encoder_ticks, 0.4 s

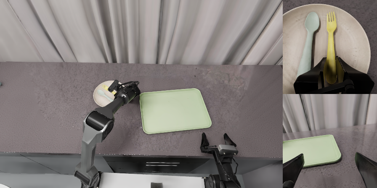R joints 5 -3 3 -5 9 12, 188 -284 92, 99 6 -9, 5 -99 -10, 100. L joints -26 116 -89 40 64 -102, 443 212 18, 38 47 -80, 83 -55 7, 18. Camera -125 47 878, 56 3 -83, 5 -100 0
2109,2016,2077,1988,2145,2187,100,1752,3369,1030,2502,2780,888,18

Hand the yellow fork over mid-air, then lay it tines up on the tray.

2109,2016,2077,1988,2145,2187,100,1762,3313,1003,2472,2804,1016,14
